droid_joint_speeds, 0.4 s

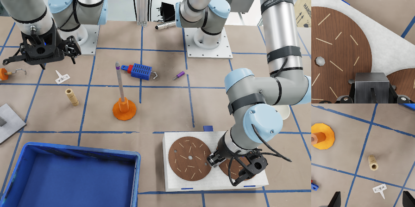R joints 90 -93 96 -87 -94 -17, 441 -256 299, -12 -6 -99, 28 -96 3, 88. L joints -87 -122 -79 -68 89 -29, 697 271 120, 1 0 -100, 52 -86 0, 45. Camera 878 10 813, -50 6 -86, 2 100 6

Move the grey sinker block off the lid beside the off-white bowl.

[0.00, 0.00, 0.00, 0.00, 0.00, 0.00, 0.00, 0.00, 0.04, 0.04, -0.08, 0.00, 0.00, 0.94]
